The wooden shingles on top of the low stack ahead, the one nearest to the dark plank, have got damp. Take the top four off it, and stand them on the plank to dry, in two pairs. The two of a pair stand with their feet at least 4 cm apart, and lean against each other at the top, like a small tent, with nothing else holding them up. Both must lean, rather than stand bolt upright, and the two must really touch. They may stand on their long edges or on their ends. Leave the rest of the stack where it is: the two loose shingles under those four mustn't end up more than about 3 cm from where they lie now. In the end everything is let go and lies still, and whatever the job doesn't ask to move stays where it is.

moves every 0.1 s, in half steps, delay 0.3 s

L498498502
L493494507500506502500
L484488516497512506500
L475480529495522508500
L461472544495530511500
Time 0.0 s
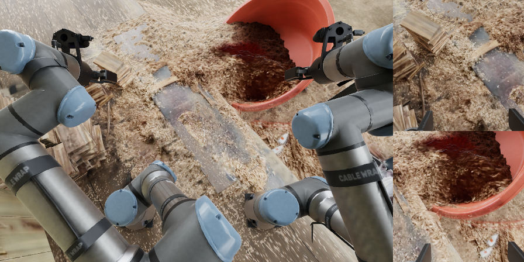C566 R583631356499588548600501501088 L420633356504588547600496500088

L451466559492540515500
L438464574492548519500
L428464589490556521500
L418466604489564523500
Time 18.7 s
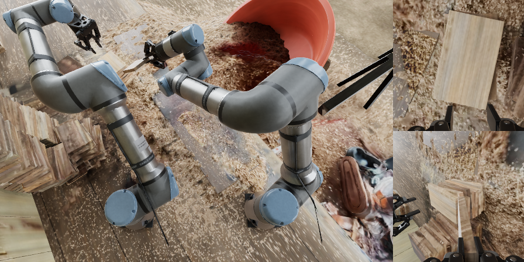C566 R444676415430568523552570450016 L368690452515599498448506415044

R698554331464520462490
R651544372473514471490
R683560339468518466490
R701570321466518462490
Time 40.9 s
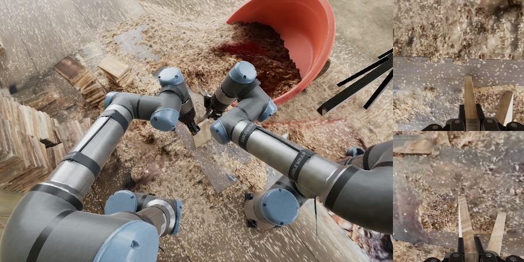C566 R510697357468595503555521419016 L494699338520597484445525580016

R498504498 L500510498
L500510500
L500508500
L500506498
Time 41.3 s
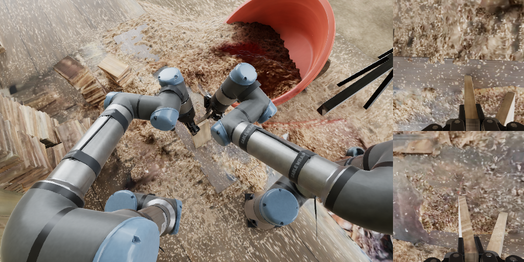C566 R510698357467594504555522420016 L494700338520596483445526579016

R500500500 L500500500
hold
hold
hold
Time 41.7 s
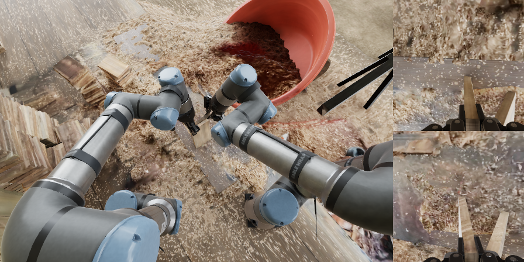C566 R510698357467594505555523420016 L494700339520596482445526579016

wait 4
L500500500502500500519
L500500500502500500519
L500500500502500500519
L500500500502500500519
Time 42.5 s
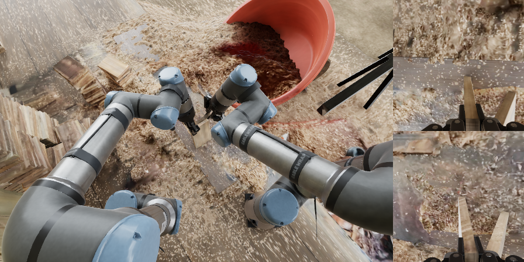C566 R510698357467594504555523420016 L494700339520596482445526579016

L500500498500500500511
hold
hold
hold
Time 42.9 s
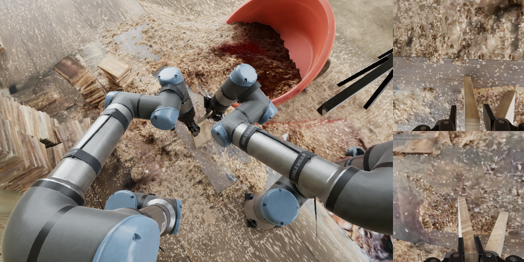C566 R510698357467594504555523420016 L494700339520596483445526579035

R500500500500500500514
R500500500500500500513
R500500500500500500513
R500500500500500500513
R500500500500500500512
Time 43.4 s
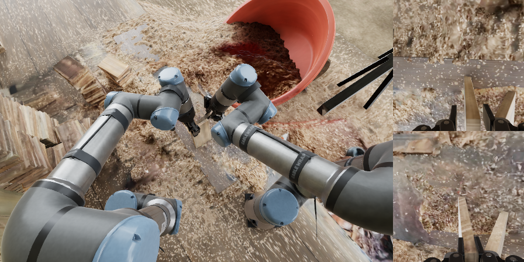C566 R510698357467594504555523420016 L494700338520596482445526579034

hold
hold
R508490503 L492492499
R514482504 L484482496
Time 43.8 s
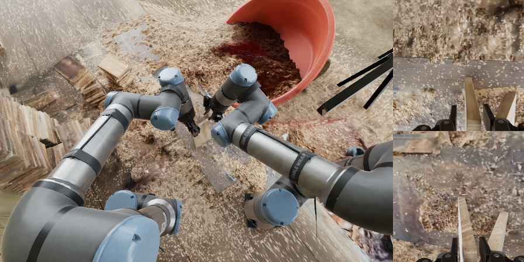C566 R510698357467594504555523420029 L494700338520596482445526579034

R519474506 L479476494
R525468507 L473468493
R527464507 L471466493
R527464507 L469466492
R529464507500500500515 L469464491502500500510
R529464507500500500515 L467464490502500500510
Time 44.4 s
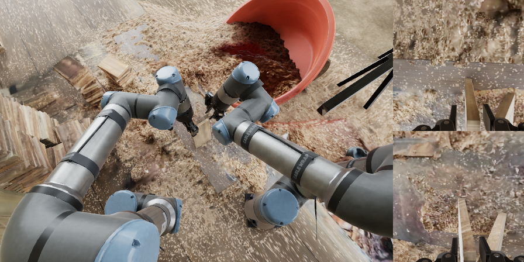C566 R512696358467594504555523420029 L492697338520596482445526579034

R529462507500500500515 L467462490502500500510
R531462508500500500515 L467462490500500500510
R523468507500500500507 L473470493
R518478504 L481478494
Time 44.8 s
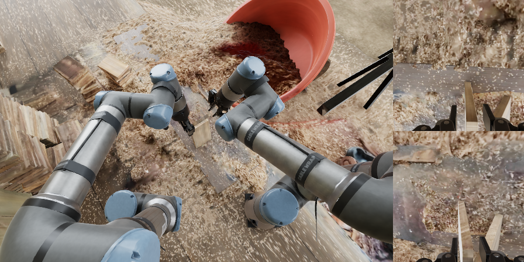C566 R515691359467594504555523420033 L488693337520596482445526579038

R510486503 L488488497
R506492501 L494492497
R502494500 L496496500
hold
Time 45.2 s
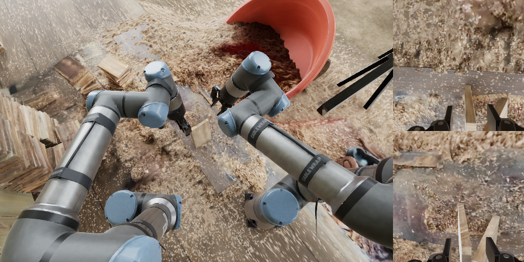C566 R518688360467594504555523420044 L485690336520596482445526579044

hold
hold
hold
L497498508500496500500
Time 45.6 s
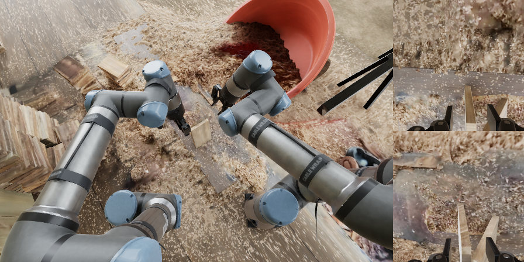C566 R518687360467594504555523420044 L485689335520596482445526579044

L493490529500490502500
L481476564498478504500
L466464609495462508500
L447450653493448509500
L426442695493432511500
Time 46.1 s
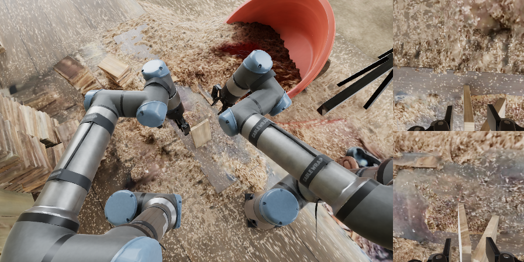C566 R518687360467594504555523420044 L484688337520596483444526579044

L400438732491420513500
L415454688493434511500
L392456709491426511500
L368464727491418513500
